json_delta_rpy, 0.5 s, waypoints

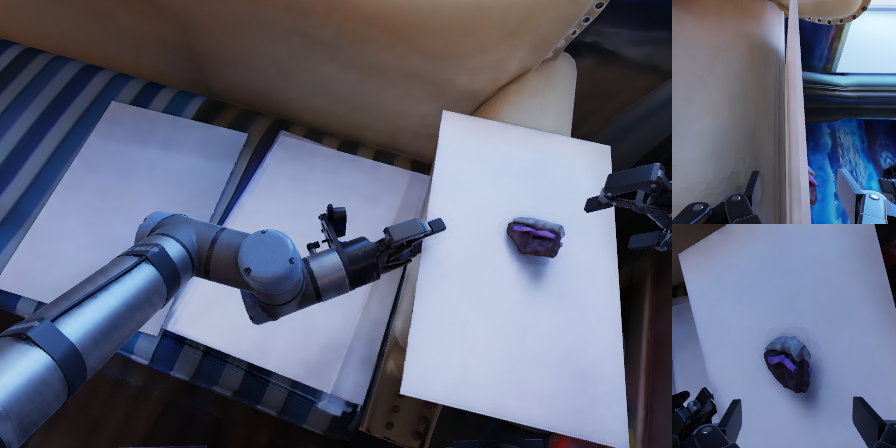R 355 -381 354, 21 37 -91, -44 -79 -42, 87. L 398 -177 231, 35 -94 -1, 2 -1 100, 64. Camera 122 -2 875, 42 -2 -91, -2 -100 1

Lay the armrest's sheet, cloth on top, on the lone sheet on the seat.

{"right": {"position": {"x": -0.1, "y": -4.0, "z": 6.0}, "rotation": {"roll": 0.0, "pitch": -0.5, "yaw": 0.0}, "grip": 1.00}, "left": {"position": {"x": 0.3, "y": -0.4, "z": -0.2}, "rotation": {"roll": -0.1, "pitch": -0.1, "yaw": -0.6}}}
